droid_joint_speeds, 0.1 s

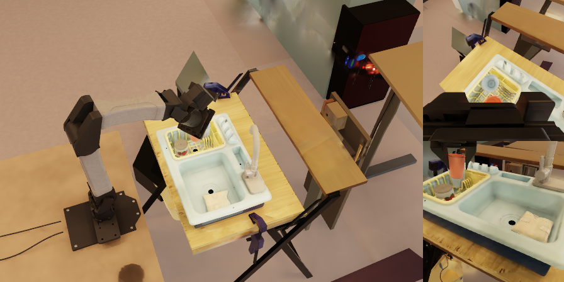R joints 10 89 72 -39 -20 -21, 350 109 137, 44 43 -78, 63 -77 -7, 37. Camera 85 -776 1192, 22 61 -76, 94 -34 0

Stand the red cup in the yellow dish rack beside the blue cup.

[0.00, 0.00, -0.07, 0.06, 0.00, 0.00, 0.65]
